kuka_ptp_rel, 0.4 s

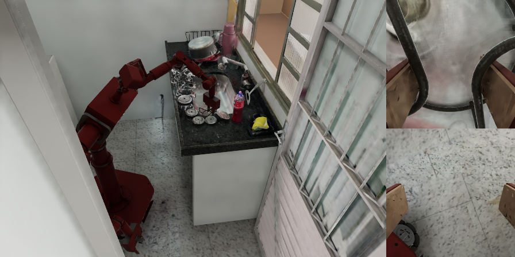R joints 117 -76 -86 -76 18 53 -10, 418 -406 -459, 31 1 -95, 2 -100 0, 74. L joints -51 36 46 -80 -107 60 -73, 639 591 -150, 1 0 -100, 82 -58 1, 41. Base. Head 45 46. Camera 914 -1050 1161, -18 72 -67, 97 25 0

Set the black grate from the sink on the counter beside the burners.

L: PTP_REL {A1 -3.04, A2 -1.01, A3 -0.24, A4 -1.87, A5 0.70, A6 2.56, A7 -0.81}
L: GRIP(30.5)
